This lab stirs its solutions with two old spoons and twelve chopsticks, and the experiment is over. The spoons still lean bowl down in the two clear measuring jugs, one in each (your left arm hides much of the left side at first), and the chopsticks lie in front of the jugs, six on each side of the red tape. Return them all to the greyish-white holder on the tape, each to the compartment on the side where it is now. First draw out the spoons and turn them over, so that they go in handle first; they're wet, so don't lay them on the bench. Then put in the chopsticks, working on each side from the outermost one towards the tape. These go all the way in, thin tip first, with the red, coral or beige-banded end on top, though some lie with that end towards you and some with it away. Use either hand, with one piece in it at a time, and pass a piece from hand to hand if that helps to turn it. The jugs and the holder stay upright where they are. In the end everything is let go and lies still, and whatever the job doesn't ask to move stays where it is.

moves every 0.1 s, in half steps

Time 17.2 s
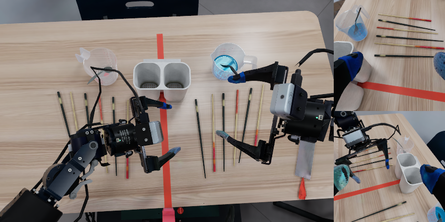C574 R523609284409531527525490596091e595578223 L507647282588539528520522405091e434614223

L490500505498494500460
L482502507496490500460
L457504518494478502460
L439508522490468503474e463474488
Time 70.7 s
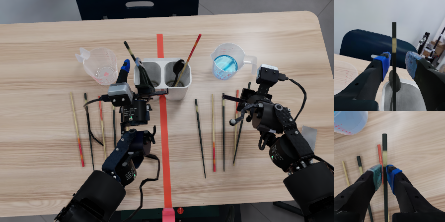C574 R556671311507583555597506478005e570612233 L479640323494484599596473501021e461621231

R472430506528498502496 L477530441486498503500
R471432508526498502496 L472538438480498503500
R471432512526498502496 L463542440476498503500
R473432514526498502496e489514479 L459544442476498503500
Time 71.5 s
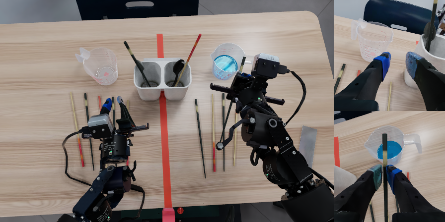C574 R544644316504558582597516484005e568615226 L466654303491512599597479511021e446622212

R467434518528498502496 L461540448476498505500
R467436516526498502496e462522492 L461538450476498505500
R465436516526498504496e454524491 L461538452476496505500
R463438514526500508496 L461536452478496503500
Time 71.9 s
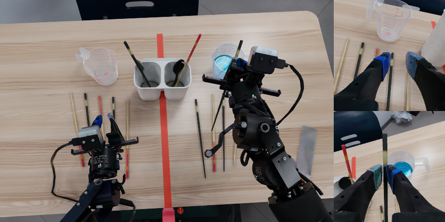C574 R538631320503541591597519488005e563618225 L459662294489527596597484516021e441619206

R463442514524498505496 L465534454478498503500
R465436516526498504496 L463534454478498505500
R461432516530498502496e450516499 L465532452478496505500e486486467
R465436514528498502496e444518497 L467528456480496505500e492488469
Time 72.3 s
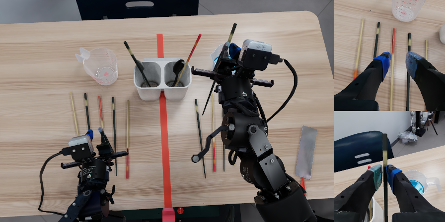C574 R532619323502524597597521493005e557620226 L453668285486541590597489520021e437616201

R463444514528498506496 L469530454480496503500
R463446516530498504496 L467532452478498503500
R469458514522498501496 L470524462482498503500
R467468514522498501496e462504506 L472520466484498503500
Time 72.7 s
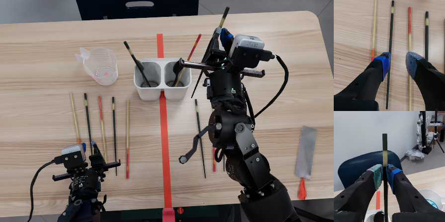C574 R526609325500505600597524499005e550622227 L447673278484552584597494522021e435614197

R469474516524498499496e462504506 L476520469484498503500
R471484514520498501496 L478520469486498503500e499492482
R483490511514500501496 L485512479490498501500e505496482
R483494509512500501496 L489510481492498502500
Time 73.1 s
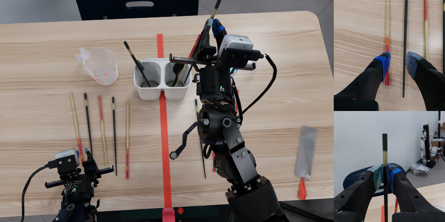C574 R521606328500492600597524502005e544622228 L443676273481558579597498525021e434612195

R481500509512498499496 L495510484492500500500
R481502509512498499496 L493510484494500500500
R486504507510500499496 L491508487494500500500
R484502507508498498496e503496514 L491508487494498500500
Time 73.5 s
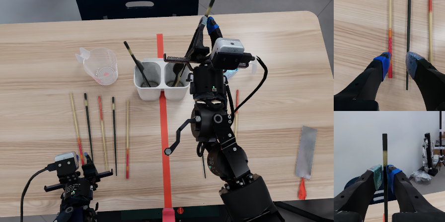C574 R518606329499484599597523504005e542622229 L442678271481561577597499525021e433612194

R484502507510498499496e507496516 L491508487494498502500e507500488
R486500507510498497496 L491508487494500502500e509500486
R496504506 L497506490
L500504494
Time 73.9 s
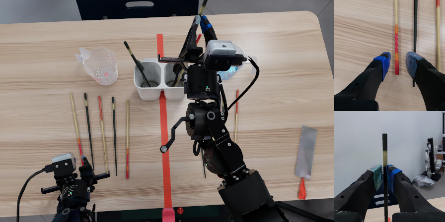C574 R516606330498479598597522506005e543622231 L440679269480563575597501525021e434611193

hold
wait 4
R500514498 L500508496
R498528498 L500514496
R496554496 L498522496
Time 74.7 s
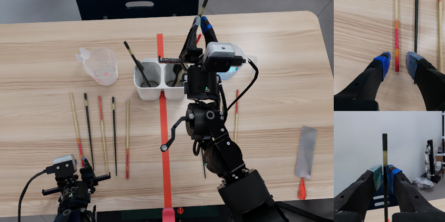C574 R516608330498477597597521507005e542622231 L440681268481564574597500525021e435612192

R494572494 L498526498500498500500
R494568494 L498522500
R494568494e500498506 L502514502
R494572494e497496512 L502510502
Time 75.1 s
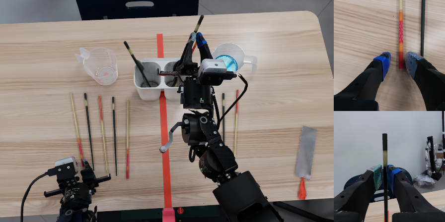C574 R515621328499478598597523506005e541622230 L439685267480564574596501526021e437614193

R490570493 L502508502
R496566496 L502506502
R490566495 L502508498
R492554498 L502508496498500500479e510506497
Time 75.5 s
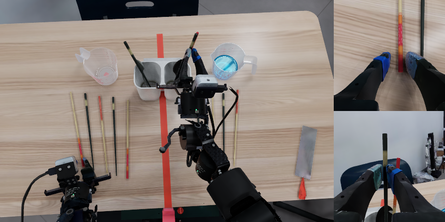C574 R514635327498479598598521507005e538621233 L440685268480563575597500525015e437614194

R496536498 L502508496498500500479e510504497
R496510500500502502518 L498510494498496500491
R498504502500502502518e505496512 L496508494498498500495
R500502502500500502513e511496513 L496496498498500500495
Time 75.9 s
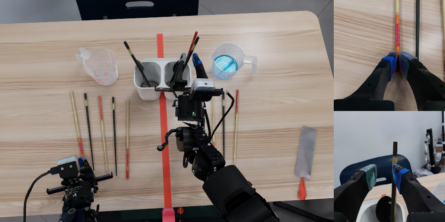C574 R513637327499479598597524506021e537620235 L441685269480562576597500525005e438614193

R494500502 L494484502500504500495
R505502490 L495458516508512502495
R503504478 L492436530518520505495
R503504480 L492446528516516505496
